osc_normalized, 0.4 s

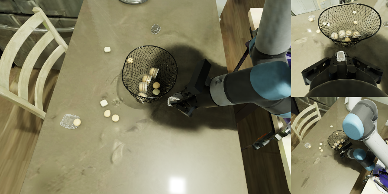R 424 85 53, 55 -20 -81, -34 -94 0, 23. Camera 509 361 591, 3 -46 -89, -100 -9 1

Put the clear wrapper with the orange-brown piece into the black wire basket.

[-0.010, 0.007, 0.010, 0.000, 0.000, 0.000, 1.00]
